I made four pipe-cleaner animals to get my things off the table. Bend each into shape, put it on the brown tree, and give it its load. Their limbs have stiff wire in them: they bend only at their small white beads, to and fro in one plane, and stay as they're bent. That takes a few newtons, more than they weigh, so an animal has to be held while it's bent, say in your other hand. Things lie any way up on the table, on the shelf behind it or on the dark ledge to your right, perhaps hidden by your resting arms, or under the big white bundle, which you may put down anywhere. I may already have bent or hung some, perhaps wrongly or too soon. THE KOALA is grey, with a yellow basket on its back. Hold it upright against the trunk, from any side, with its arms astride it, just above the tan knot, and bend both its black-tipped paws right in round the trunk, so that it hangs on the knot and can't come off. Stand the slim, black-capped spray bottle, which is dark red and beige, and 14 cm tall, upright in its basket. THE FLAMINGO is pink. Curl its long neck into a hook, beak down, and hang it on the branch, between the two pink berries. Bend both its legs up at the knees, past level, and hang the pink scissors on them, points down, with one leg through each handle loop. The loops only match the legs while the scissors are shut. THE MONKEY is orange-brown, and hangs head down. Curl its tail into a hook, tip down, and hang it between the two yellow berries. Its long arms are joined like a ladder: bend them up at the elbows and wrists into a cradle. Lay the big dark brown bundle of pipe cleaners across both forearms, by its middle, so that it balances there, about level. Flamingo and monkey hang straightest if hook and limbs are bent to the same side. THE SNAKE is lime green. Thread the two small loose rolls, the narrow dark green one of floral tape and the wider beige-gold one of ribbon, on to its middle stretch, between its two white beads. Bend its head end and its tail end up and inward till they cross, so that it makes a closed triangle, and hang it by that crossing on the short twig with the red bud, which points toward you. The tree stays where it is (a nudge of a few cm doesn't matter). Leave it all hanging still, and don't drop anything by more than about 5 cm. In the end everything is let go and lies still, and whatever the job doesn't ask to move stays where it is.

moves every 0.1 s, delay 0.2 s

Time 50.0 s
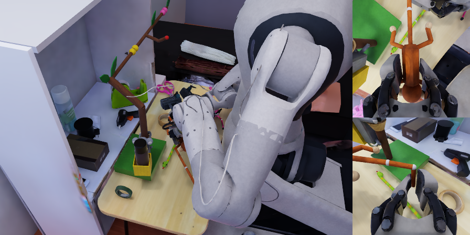C544 R492717471409524465464500593008e607659528 L506708442487586549594494534033e526639335

R502500496482505493494 L499503499503499501490
R502500496483506493494 L499503500504499501490
R503500496483506492494 L499502499504500501490
R503500495483505492494 L499502499
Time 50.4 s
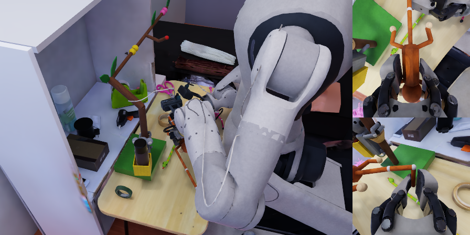C544 R493717469409524466473528592008e609660526 L506709442486584553593494535033e527638334

R502501495483505493494 L499502499503499500490
R502501495483505493494 L499502499503499501490
R503500495483505493494 L499502499503499501490
R503500496483505493494 L499502500503499501490
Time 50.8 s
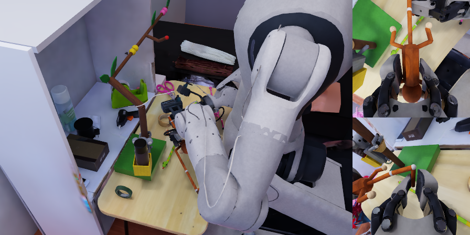C544 R493717468409525466484552584008e612661522 L506709442485581556593493535033e528638332

R503500495482505493494 L499502500503499501490
R503501494482505493494 L499502500504499501490
R503502494483505493494 L499502499504499501490
R504502493483505492494e509503484 L499502499503499501490
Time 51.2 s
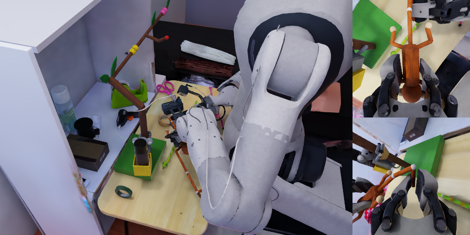C544 R494717466409526467496573568008e614662519 L506710442484579559593493535033e530637331

R504502493483506492494e509503484 L498502500503499501490
R504501493482506493494 L498502500504500501490
R504501491482505493494 L498502500504499501490
R504501491482505493494 L499502500503499501490
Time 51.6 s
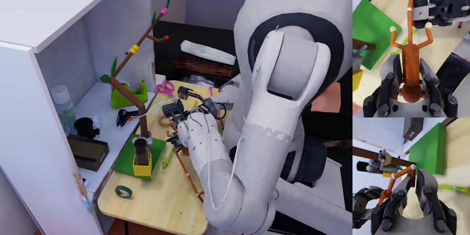C544 R495717464409527468509587548008e616663514 L506711442483576562593492536033e531637330

R504500491482505493494 L499501500503499501490
R503499493490503496494
R502499496
R502499497499499500514 L498499500
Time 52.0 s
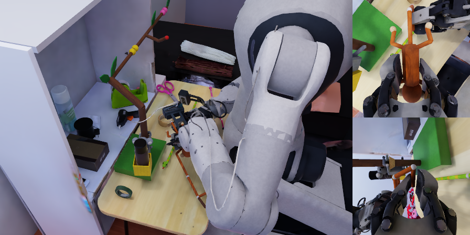C544 R496718462410528468520595525008e618664510 L506712442482574565593492536033e532637329

R501499497499499500514 L498499500
R501500497500500500511
hold
hold
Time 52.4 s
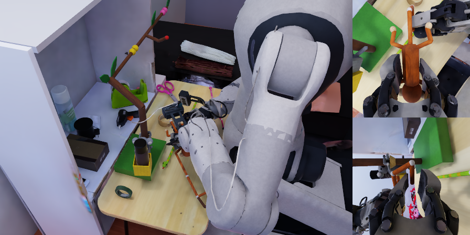C544 R496717461410528467521595524019e619664510 L506712442481573566593492536033e532637329

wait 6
R511497504
R523493508
R530493511
R529492511
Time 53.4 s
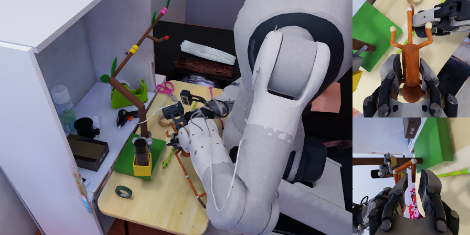C544 R499716462410528468520595524020e621662511 L506712442481573566593492536033e532636329

R518492507501499501510 L504496492499496493490
R507492503502499503510 L508492483497491486490
R502491502503499504507 L508488479497490484490
R502491502503499503500 L509487481498491484490
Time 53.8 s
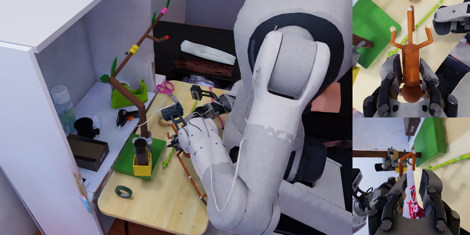C544 R508713465409527467519595525026e628657516 L507711440484575564590485541033e532635328

R502491502503500504500 L508488481498490484490
R501491502503500504500 L507488482498490484490
R502491501503499503500 L507488482499491484490
R502490502504499504500 L506488483499491484490
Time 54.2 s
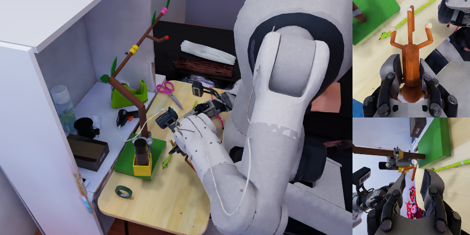C544 R508709466408523468514595529030e629656517 L511707432494580559577466554033e533630323

R502490502504500504500 L506488484500490484490
R502491502503500504500e505497498 L505488485500490484490
R501490501503500504500 L505488485501490484490
R501490502504500504500 L504488486501490484490
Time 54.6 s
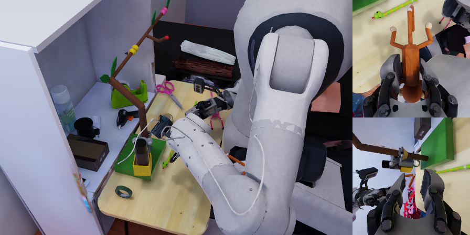C544 R509705466407520468508594534030e630655518 L514702425505581559558449564033e534624319

R501489502504500504500 L504489487501490484490
R502490502504499504500 L503490487502490484490
R502489502504499504500 L502490488502490484490
R502489502504500504500 L502490488502489484490e507490494
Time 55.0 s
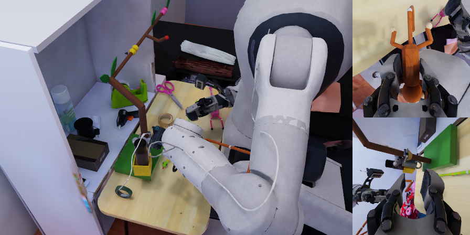C544 R509701467406516469502592539030e631654518 L516696420516576563533436570033e536618315

R502489502504500504500 L502490490503489485490e508491494
R502489502504500504500 L502490491503489485490
R502488502504500505500 L501490492503489485490
R502488502504500505500 L500490493503488485490
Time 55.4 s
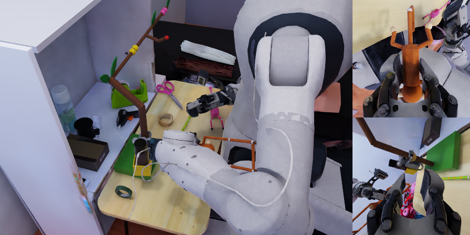C544 R510696467406512469497589545030e632653519 L517692417522569569506429570033e538613313

R502488502505500505500 L500491494503487486490
R502487502505500505500 L499492496504487486490
R502487502505500505500 L499492497504487486490
R502487502505501505500 L498492498503487487490
